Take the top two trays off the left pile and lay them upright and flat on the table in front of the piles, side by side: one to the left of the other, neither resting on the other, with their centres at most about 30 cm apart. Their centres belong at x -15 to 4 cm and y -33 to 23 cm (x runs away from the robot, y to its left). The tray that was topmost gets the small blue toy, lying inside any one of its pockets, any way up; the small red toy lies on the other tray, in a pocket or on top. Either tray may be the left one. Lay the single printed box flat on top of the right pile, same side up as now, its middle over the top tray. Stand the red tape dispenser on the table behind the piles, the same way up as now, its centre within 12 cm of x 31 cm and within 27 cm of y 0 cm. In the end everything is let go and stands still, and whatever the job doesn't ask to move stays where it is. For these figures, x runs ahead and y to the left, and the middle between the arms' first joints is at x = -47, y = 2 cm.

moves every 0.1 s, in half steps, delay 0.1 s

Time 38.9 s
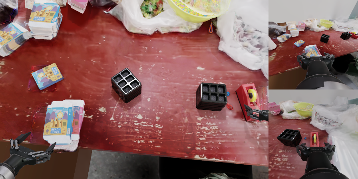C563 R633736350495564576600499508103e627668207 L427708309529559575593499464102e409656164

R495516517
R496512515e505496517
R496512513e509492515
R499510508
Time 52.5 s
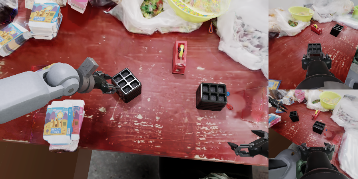C563 R598713307478582553592499539101e640606195 L489720368549578539561501420058e383627290

R506496497
R502496502 Le503482508
R503494504 Le503484508
R503494504
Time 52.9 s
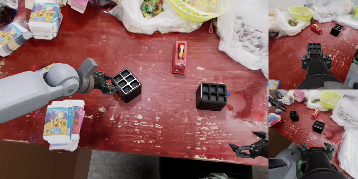C563 R598714306478582553592499539101e640604195 L488720368549578539561501421058e384626290

R503494504
R502496502
hold
hold
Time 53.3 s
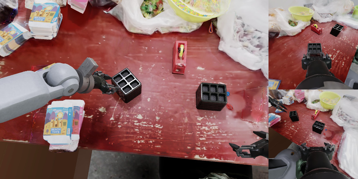C563 R599713306478582554592499539101e640604195 L488720368549578539561501421058e384625290

hold
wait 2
L512518508
L521532515
L518540513
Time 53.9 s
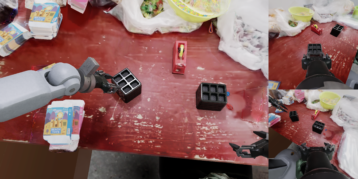C563 R599713306478582554592499539101e640604195 L490722369550577539561501420058e385626292

L506526509
L503520508e517492517
L508520509e519490519
L508518509
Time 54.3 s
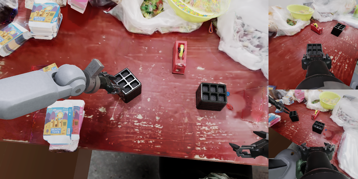C563 R599713306478582554592499539101e640604195 L493727370550578539561501420058e389627295

L504514510500502502500
L503514506
L503514504
L504514501
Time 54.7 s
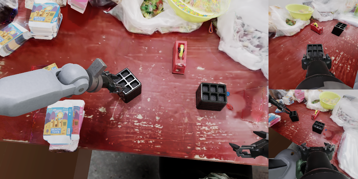C563 R599713306478582554592499539101e640604195 L494729372549578539560502420058e392627298

L504514501
L504514501e512492512
L500510500498500500470e510490509
L498502502500500500470
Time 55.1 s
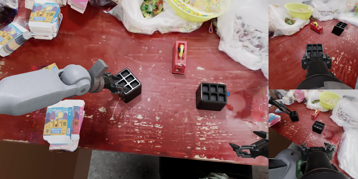C563 R599713306478582554592499539101e640604195 L496731373550578538560501420054e394627299

L498500500500500500478
L498502498500500500493
L498502498500500500493
L498502498500500500493
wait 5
L502468498500506500490
L505434495500512500490
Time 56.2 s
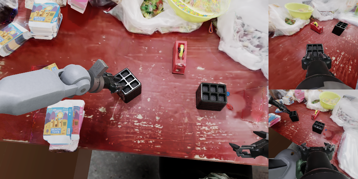C563 R599713306478582554592499539101e640604195 L495731372550578538559501419035e394625300

L528422483502524500504
L550434461502536500500
L558472449500532500490
L557502452500522500490
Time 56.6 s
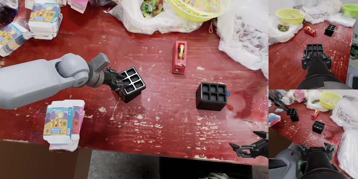C563 R599713306478582554592499539101e640604195 L501719367556578529544502410035e393620300

L554518448498520500504
L536512463498514500500
L535516468500512500490
L542524460500514500490
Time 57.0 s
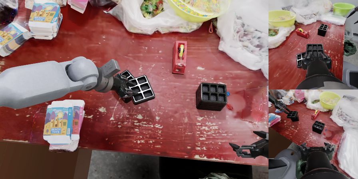C563 R599713306478582554592499539101e640604195 L510721359559578521532502405035e397620303

L552532449500518500504
L535520468500512500500
L535520466498512500490
L542524462500514500490e532504519
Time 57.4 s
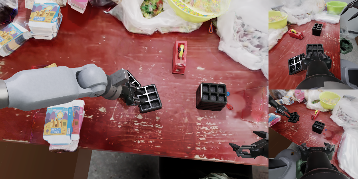C563 R599713306478582554592499539101e640604195 L518726351561578516523502403035e402622306

L550530451500516500504
L529520471500510500500
L532520472500510500490
L541526465500512500490
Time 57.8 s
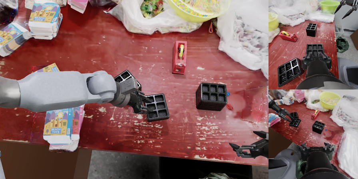C563 R599713306478582554592499539101e640604195 L526730343562578510514502401035e408624309

L552532450500514500504
L532520472500508500500
L532522472500508500490
L537528469500512500490
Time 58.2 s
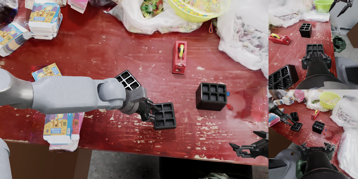C563 R599713306478582554592499539101e640604195 L534735336563578505506501400035e414627311

L544532458500514500504
L530524475500510500500
L521524482500510500490e521524503
L514526489500510502490e518524501
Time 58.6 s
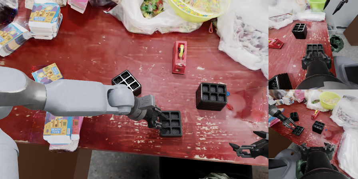C563 R599713306478582554592499539101e640604195 L541740329563578499497501400035e421631313

L513522494500508500504
L514516498502506500500
L510514498500506500490
L507512495
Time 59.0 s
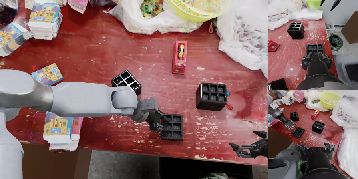C563 R599713306478582554592499539101e640604195 L543745327563578496492501400035e424634314

L504512499500504500504
L504508497
L502508500500502500490
L500510502
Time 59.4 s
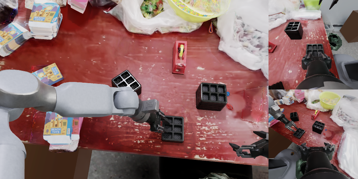C563 R599713306478582554592499539101e640604195 L544747326563578494489501401035e426635314

L500512502500500500504
L502508502500500500518
L502502500500500502518
L502500500500500502514
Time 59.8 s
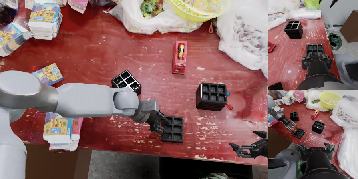C563 R599713306478582554592499539101e640604195 L544748326563578494489501401043e426636314

hold
L503498504
L503498504
hold
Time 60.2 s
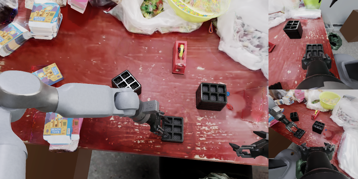C563 R599713306478582554592499539101e640604195 L544748326562578494489501401052e426636314

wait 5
L484484503500496500500
L470466505500490500500
L457460520500484498506
L456460526500480498506
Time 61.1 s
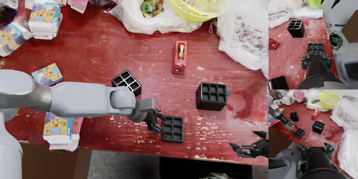C563 R599713306478582554592499539101e640604195 L540745328562578497494501400052e421634313

L454468528500480500505
L458468527500484498500e445494477
L455468532500486498500e445494475
L448472537500486498500
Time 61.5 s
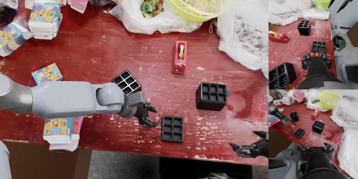C563 R599713306478582554592499539101e640604195 L530738335562578506508501400058e411631309

L449472535500486498500
L448470541500484500500
L450470541500482500500
L451470543502482498500
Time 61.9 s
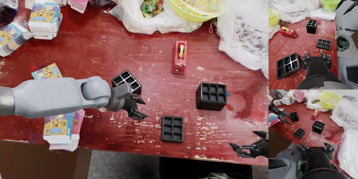C563 R599713306478582554592499539101e640604195 L519734343561578513519501402058e401628305

L448472541502482498500
L450472541500480500500
L451470543500482500500
L451470543500484500500
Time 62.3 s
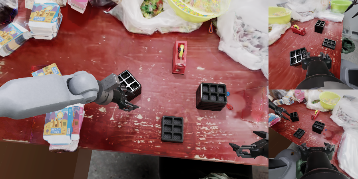C563 R599713306478582554592499539101e640604195 L508729352559578521532501405058e394625300

L447472544500484500500
L451476543502484498500
L454482540502484498500
L461486533500486500500
